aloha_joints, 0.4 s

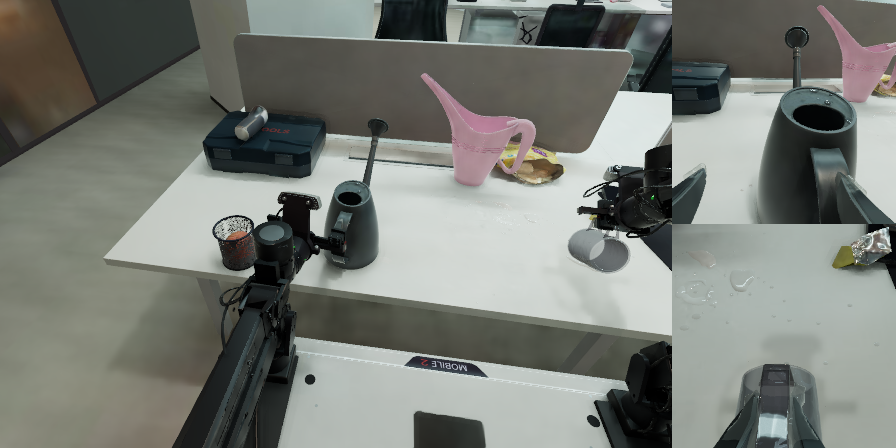R joints -4 70 50 -30 -1 0, 338 -330 133, 61 -5 -79, -7 -100 0, 19. L joints -2 0 0 -2 11 -1, 243 263 156, 97 -21 -8, -21 -98 4, 87. Camera -307 144 622, 75 11 -65, 15 -99 0
[-0.028, 0.000, 0.006, -0.039, 0.195, -0.024, 0.99, -0.074, 1.224, 0.875, -0.523, -0.012, 0.005, 0.22]

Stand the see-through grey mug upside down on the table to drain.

[-0.028, 0.000, 0.006, -0.039, 0.195, -0.024, 0.99, -0.101, 1.522, 1.247, -0.931, -0.020, -0.032, 0.04]
